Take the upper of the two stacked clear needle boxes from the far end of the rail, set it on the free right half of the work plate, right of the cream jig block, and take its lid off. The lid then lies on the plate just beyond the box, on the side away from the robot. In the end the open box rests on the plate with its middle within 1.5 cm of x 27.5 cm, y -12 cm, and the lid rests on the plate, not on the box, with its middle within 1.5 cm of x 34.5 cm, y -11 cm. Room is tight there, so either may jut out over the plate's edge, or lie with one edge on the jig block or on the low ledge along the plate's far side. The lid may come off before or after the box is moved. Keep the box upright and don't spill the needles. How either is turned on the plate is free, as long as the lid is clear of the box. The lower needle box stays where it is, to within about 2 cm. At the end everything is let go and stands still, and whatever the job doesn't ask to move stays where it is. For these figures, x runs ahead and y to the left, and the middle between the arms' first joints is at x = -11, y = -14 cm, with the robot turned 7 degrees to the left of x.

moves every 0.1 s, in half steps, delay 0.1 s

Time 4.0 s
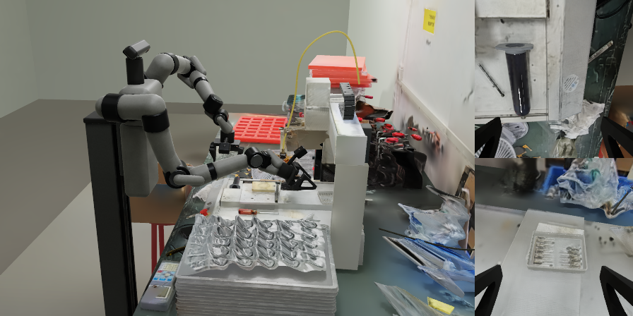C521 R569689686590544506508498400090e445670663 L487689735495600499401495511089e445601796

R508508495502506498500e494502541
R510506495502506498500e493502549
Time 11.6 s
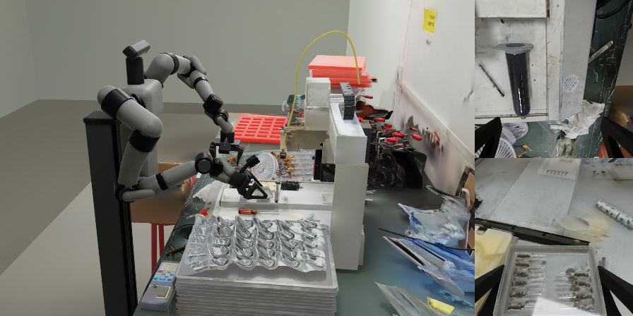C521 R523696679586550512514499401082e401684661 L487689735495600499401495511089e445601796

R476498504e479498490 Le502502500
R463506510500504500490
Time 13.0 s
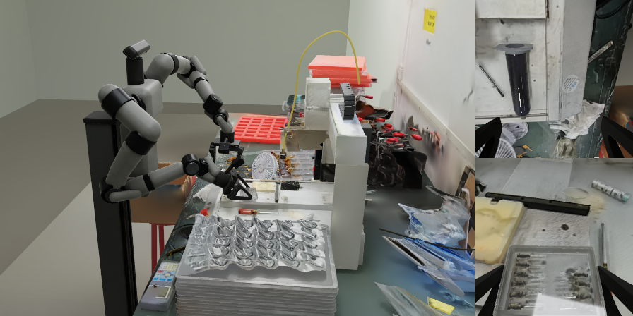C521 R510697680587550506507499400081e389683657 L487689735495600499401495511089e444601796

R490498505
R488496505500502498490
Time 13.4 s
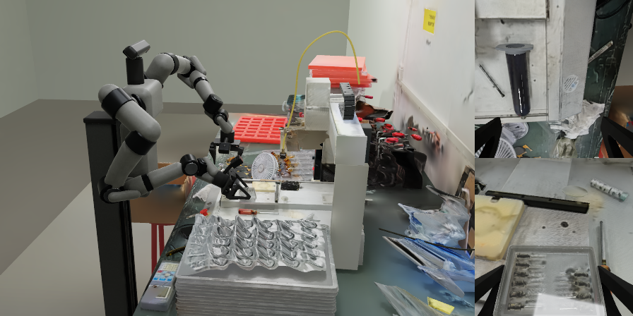C521 R508697681587549505506499400081e388682657 L487689735495600499401495511089e444601796

R494498501
R496496500
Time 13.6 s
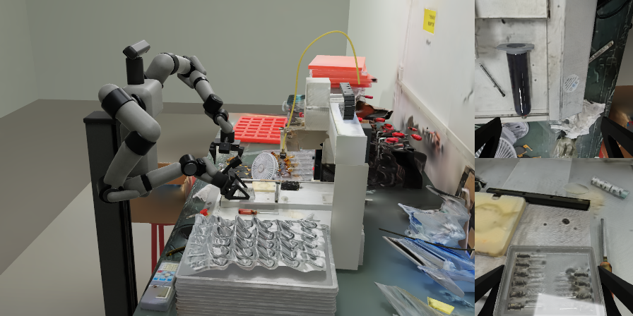C521 R508698681587549505506499400081e388682657 L487689735495600499401495511089e444601796

R498496500
R498496502
R498496502
hold
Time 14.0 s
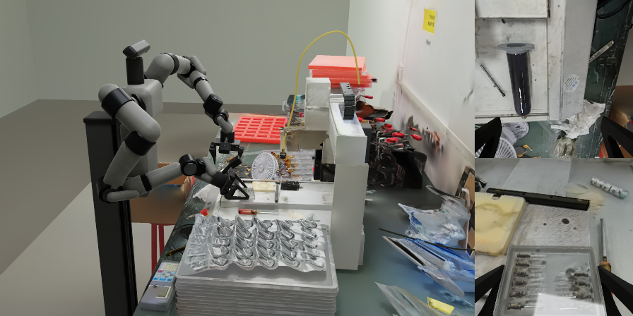C521 R507697681587549505506499400081e388682657 L487689735495600499401495511089e444601796

hold
hold
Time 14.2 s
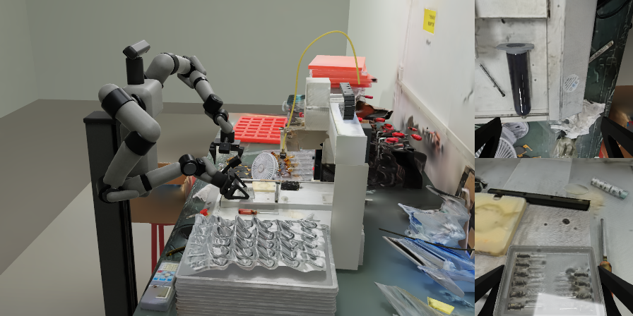C521 R507697681587549505507499400081e387682657 L487689735495600499401495511089e444601796

R498506500
R498506500e501500492 Le502500500
R498512500
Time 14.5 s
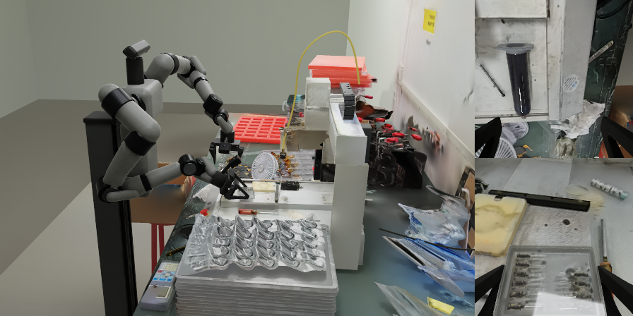C521 R507697681587548505506499400082e387682656 L487689735495600499401495511089e444601796

R498514500
R498516502
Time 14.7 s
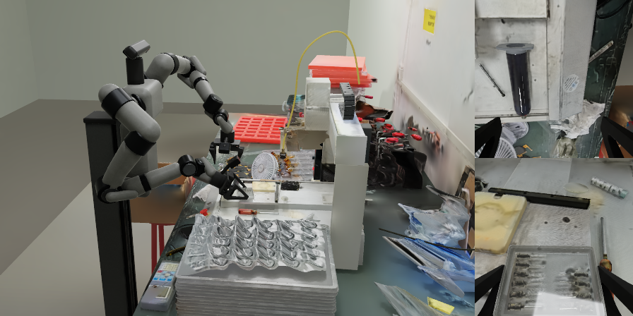C521 R507698681588548505506499400082e387682656 L487689735495600499401495511089e444601796

R498514502
R498512502
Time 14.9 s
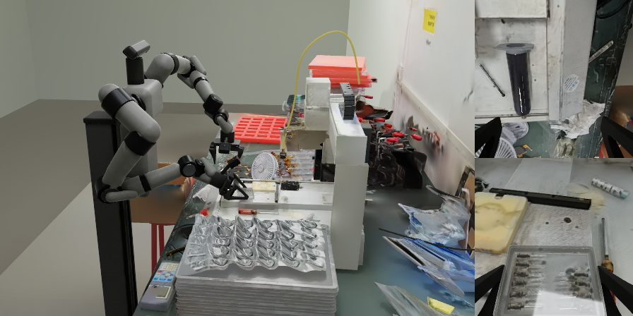C521 R507698682588548505507499400082e387682656 L487689735495600499401495511089e444601796

R500510500500500502514
R500510500500500502510
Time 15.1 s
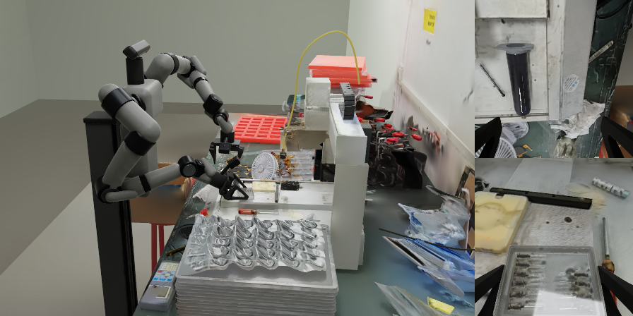C521 R507698682588548505507499400082e387682656 L487689735495600499401495511089e444601796

R500508500500500502509
R500508498
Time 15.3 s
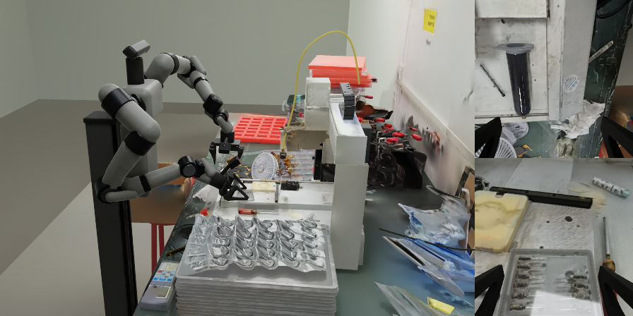C521 R507698682588548505507499400089e387682656 L487689735495600499401495511089e444601796

R500506498
hold
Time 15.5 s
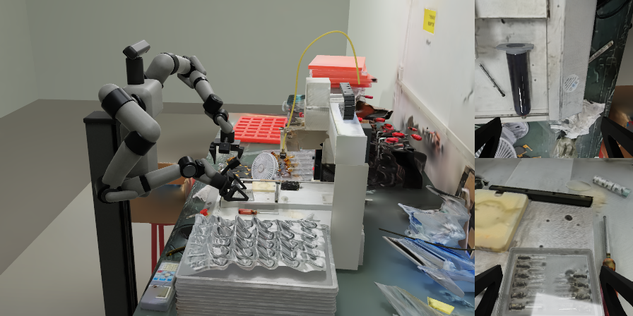C521 R507699682587548505506499400089e387682656 L487689735495600499401495511089e444601796

hold
R504498502501500506500
R508492501501500510500
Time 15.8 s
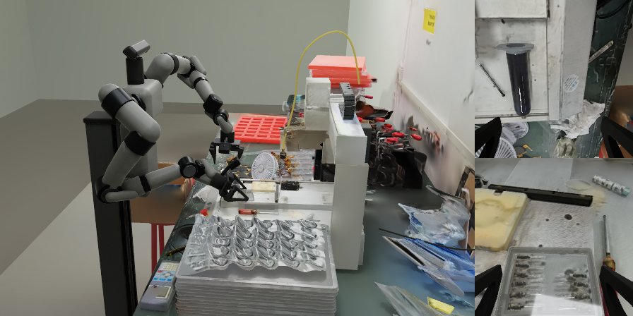C521 R506700682586550505507499400089e387682656 L487689735495600499401495511089e444601796

R514484501503500510500
R514482501501500510500
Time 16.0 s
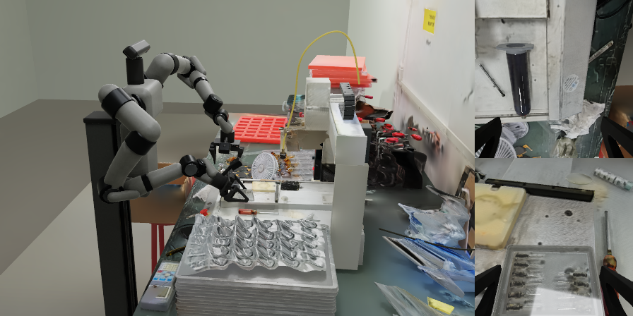C521 R507700682584554505507500400089e390683657 L487689735495600499401495511089e444601796

R510484501
R508484501
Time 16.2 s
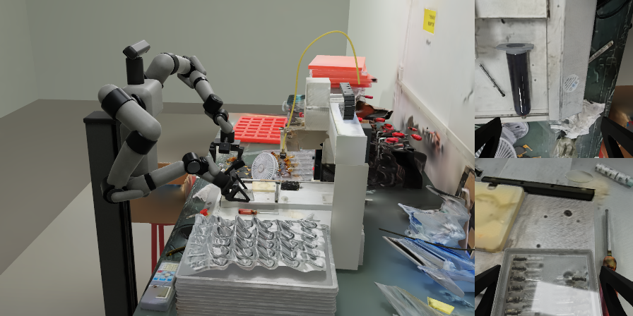C521 R509699681582556505506499400089e392683658 L487689735495600499401495511089e444601796

R502490502
R500492502
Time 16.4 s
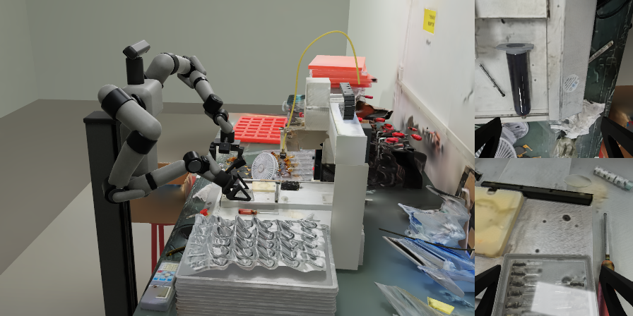C521 R509699681582556505506500400089e392683658 L487689735495600499401495511089e444601796

R500492504
R500492502
R500494502
R500496500
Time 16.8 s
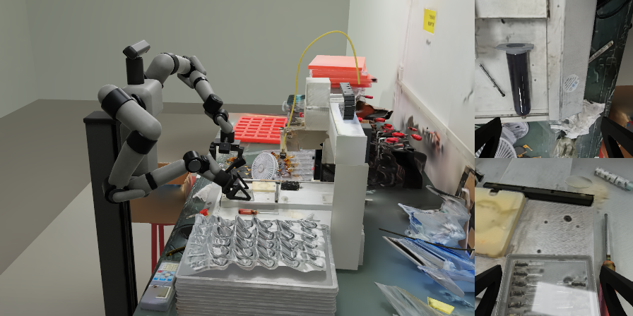C521 R509698681583556505506500400089e392683658 L487689735495600499401495511089e444601796

hold
hold
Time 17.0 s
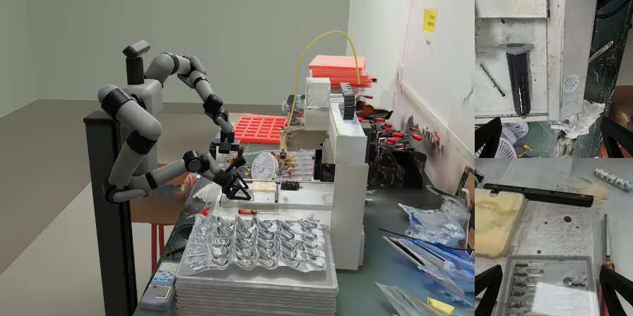C521 R509698682583556505506500400089e392683658 L487689735495600499401495511089e444601796

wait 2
R500498502
Re503500494 Le502500500
R500498502
hold
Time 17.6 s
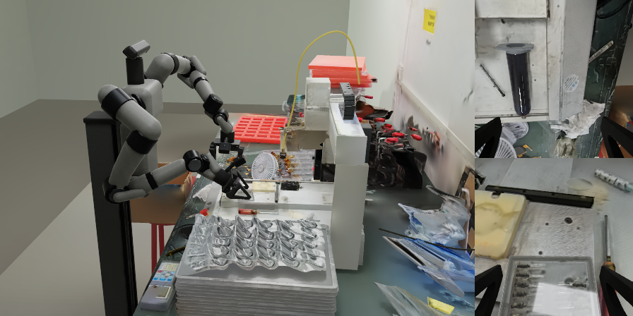C521 R509697682583556505506500400089e393683658 L487689735495600499401495511089e444601796

hold
R500502502500500500460
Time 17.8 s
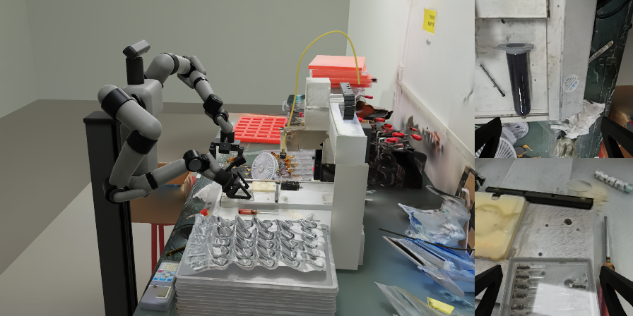C521 R509697682583556505506500400089e393683658 L487689735495600499401495511089e444601796

R500502502500500500460
R500502502500500500460
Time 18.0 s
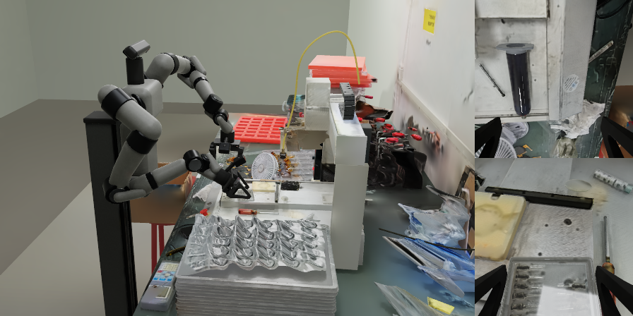C521 R509697682583556505506500400081e393683658 L487689735495600499401495511089e444601796

R500500502500500500460
R500500502500500500460
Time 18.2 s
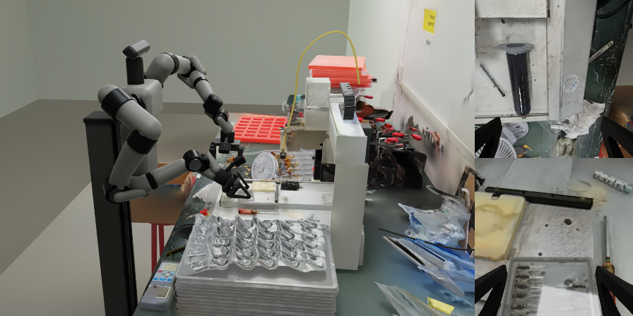C521 R509697682583556505506500400081e393683658 L487689735495600499401495511089e444601796

R506490501
R512480499
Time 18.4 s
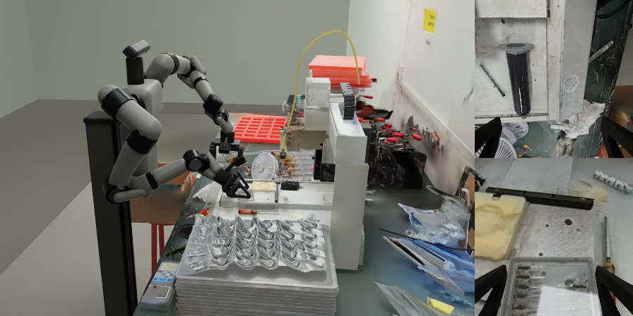C521 R509697682583556505506500400081e394683658 L487689735495600499401495511089e444601796

R534482494
R549486491
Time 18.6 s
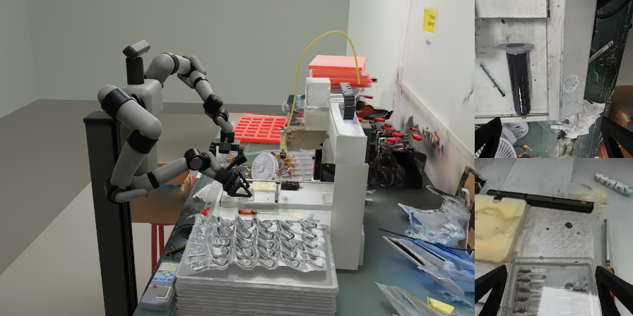C521 R511695682583556505506500400081e397683658 L487689735495600499401495511089e444601796

R539494492
R533500489
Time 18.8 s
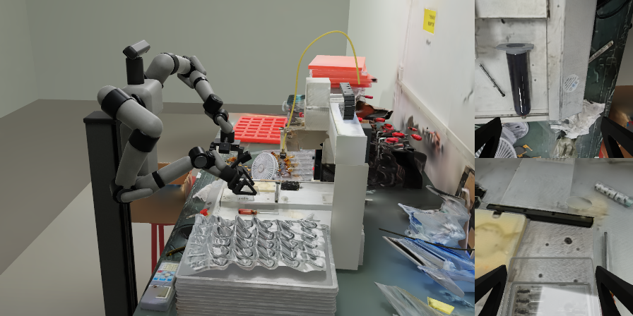C521 R516693681583555505506500400081e400684659 L487689735495600499401495511089e444601796

R533506492
R533506490e523502528
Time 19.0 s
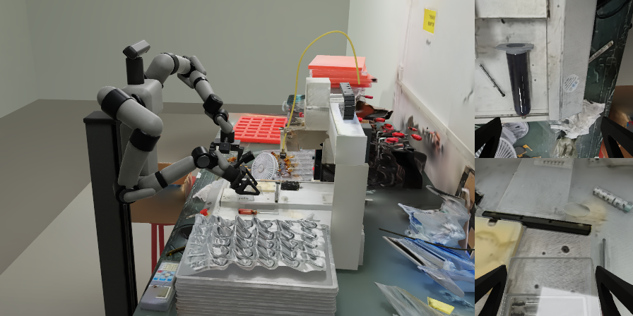C521 R519694681583556505507500400081e403684660 L487689735495600499401495511089e444601796

R527500493e516500535
R519502492
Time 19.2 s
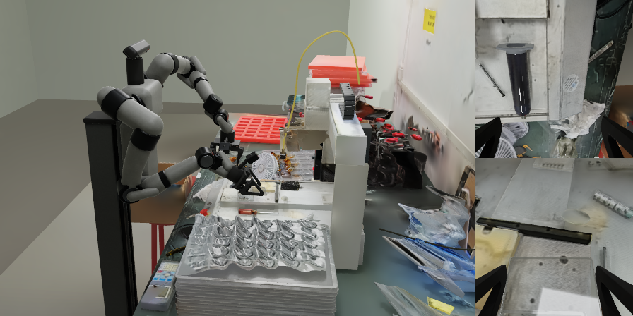C521 R522692681584554506507500400081e405684662 L487689735495600499401495511089e444601796

R511512493
R511514491
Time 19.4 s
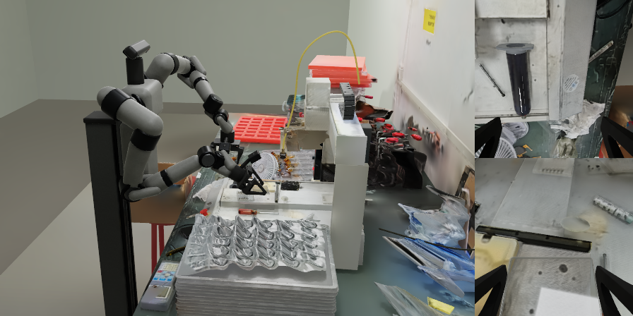C521 R523694681583555506507501400081e406684663 L487689735495600499401495511089e444601796

R510512495
R512508495
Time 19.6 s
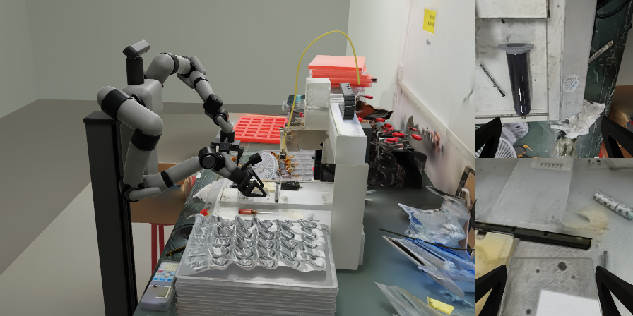C521 R523696680582556506507500400081e406684663 L487689735495600499401495511089e444601796

R512504495
R512506495
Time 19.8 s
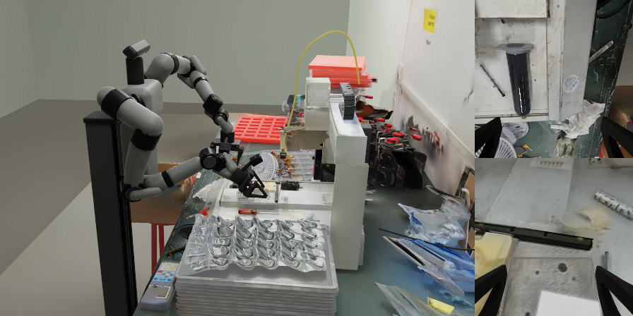C521 R524696680583556506507500400081e406684663 L487689735495600499401495511089e444601796

R510506495
R508504495
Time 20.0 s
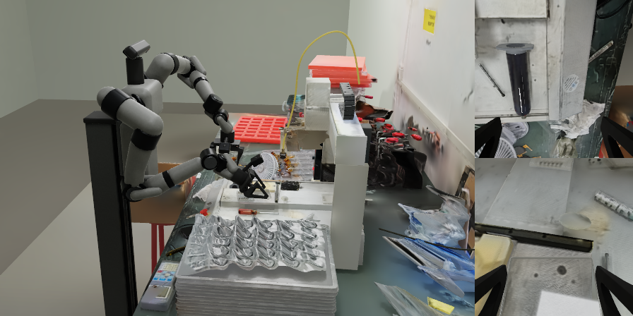C521 R525697680583556506507500400081e407684663 L487689735495600499401495511089e444601796

R506500495
R504498496
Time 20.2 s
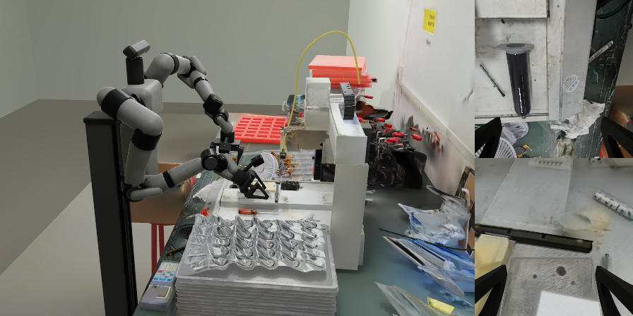C521 R525697680583556506507500400081e407684663 L487689735495600499401495511089e444601796

R502500496
R502500496
R502500496
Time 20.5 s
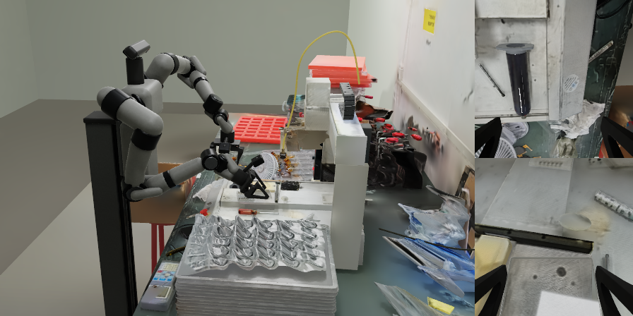C521 R525697680583556506507500400081e407684663 L487689735495600499401495511089e444601796

hold
hold
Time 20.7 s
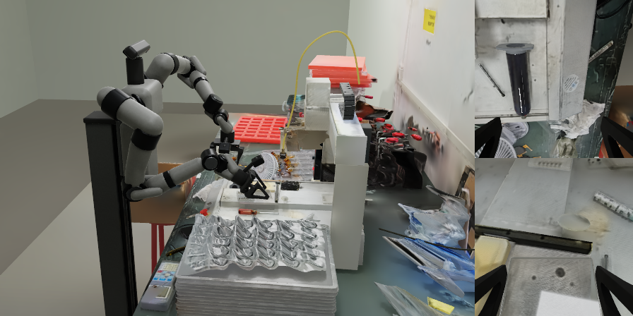C521 R525697680583556506507501400081e407684664 L487689735495600499401495511089e444601796

hold
R502508498
R504516498
R502520498
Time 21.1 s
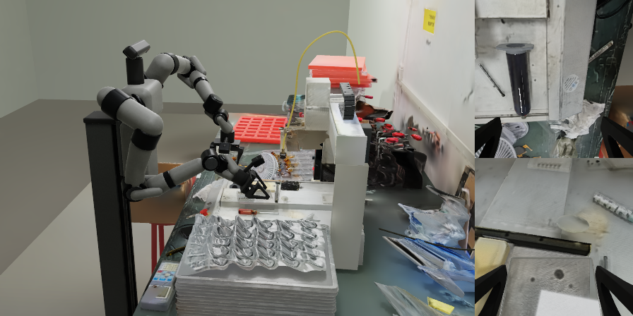C521 R526697679583555506506500400081e407684663 L487689735495600499401495511089e444601796

R500518498
R500512498
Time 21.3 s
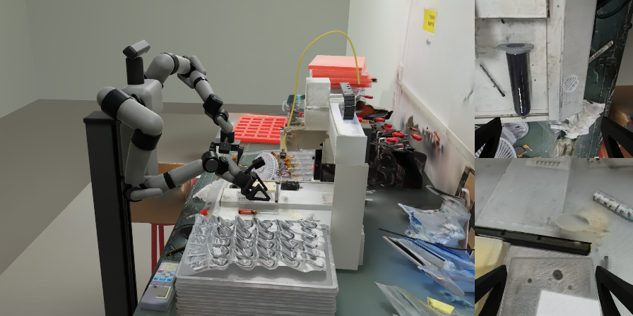C521 R526698679583555505506500400081e407684663 L487689735495600499401495511089e444601796

R498510500
R498506502500500502514
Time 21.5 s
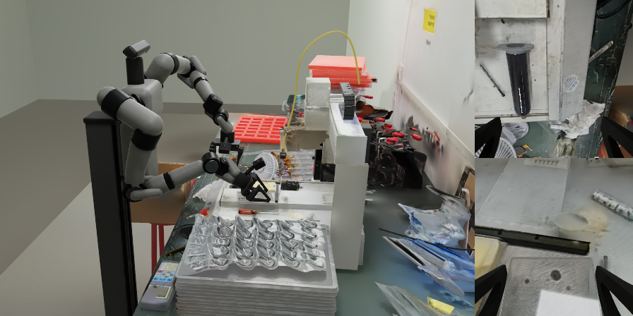C521 R527699679583555505506500400081e407684663 L487689735495600499401495511089e444601796

R498504502500500502511
R498504502500500502510
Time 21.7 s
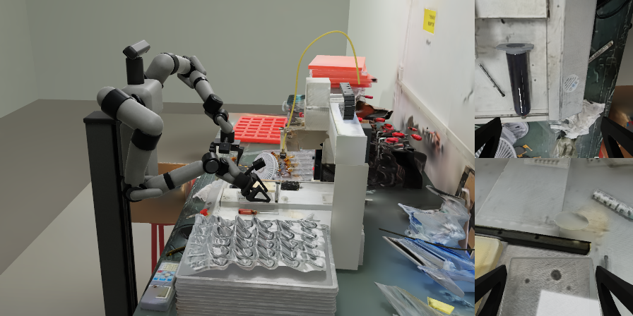C521 R526699679583555505506500400087e407684663 L487689735495600499401495511089e444601796

R498502500
hold
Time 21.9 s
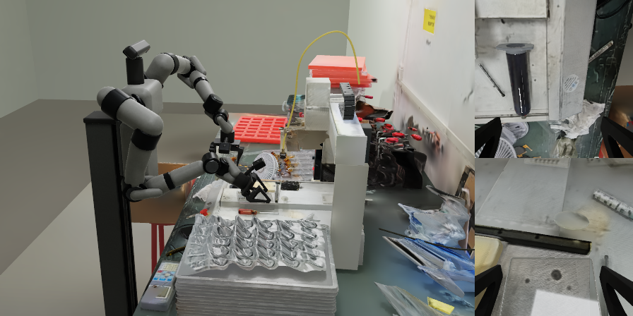C521 R527699679583555505506500400090e407684663 L487689735495600499401495511089e444601796

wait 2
R498486500500494500500
R498470500500490500500
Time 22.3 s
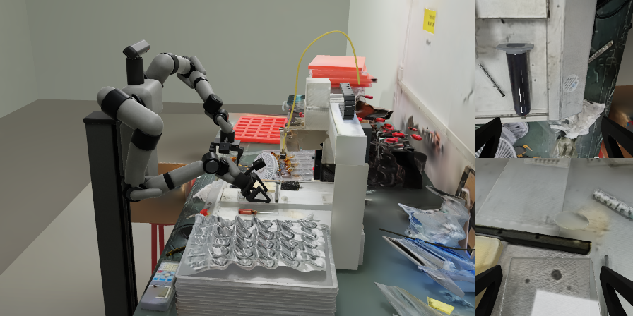C521 R526700679582556506507500400090e407684663 L487689735495600499401495511089e444601796

R495450488500482498500
R493436475500478496500
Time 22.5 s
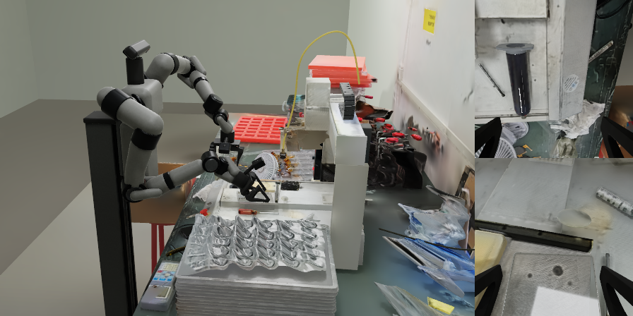C521 R525696679582556512513501401090e408684659 L487689735495600499401495511089e444601796

R482442448498474498500e498496428
R475448438500472500500
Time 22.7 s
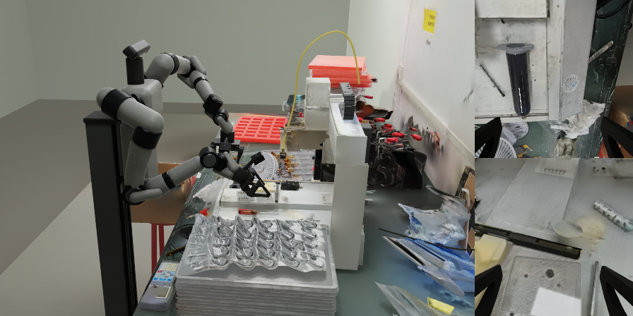C521 R524690674581556519522501402090e408683652 L487689735495600499401495511089e444601796

R481466452498480498500
R489476471494488499500e510462384
